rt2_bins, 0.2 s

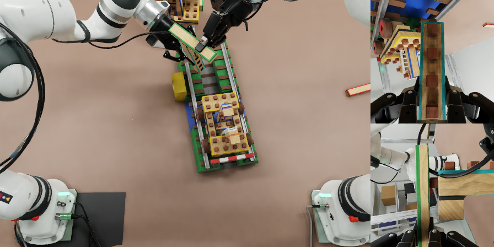R 363 -17 406, -70 66 -28, 16 -23 -96, 16. L 435 -6 252, -52 -73 -43, 70 -66 27, 32. Camera -93 19 1035, 35 1 -94, 0 -100 -1

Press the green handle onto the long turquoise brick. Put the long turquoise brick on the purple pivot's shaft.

0 128 128 128 128 128 128 255 128 128 128 128 128 128 255
